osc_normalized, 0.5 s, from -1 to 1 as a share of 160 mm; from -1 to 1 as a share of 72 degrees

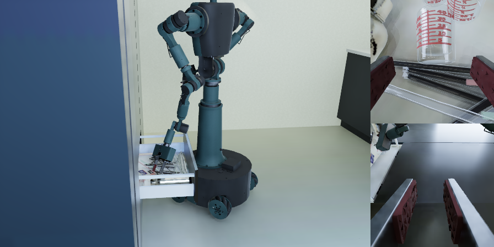R 320 -55 417, -28 96 -1, -1 0 100, 21. L 99 497 52, -1 59 -81, 95 -24 -19, 62. Base. Camera -988 1766 943, 54 -77 -34, -82 -58 0

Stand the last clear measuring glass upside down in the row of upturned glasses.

[0.000, 0.000, 0.000, 0.000, 0.000, 0.000, 0.53, 0.018, 0.012, -0.023, -0.001, -0.047, 0.001, -0.43, 0.000, 0.000, 0.001]
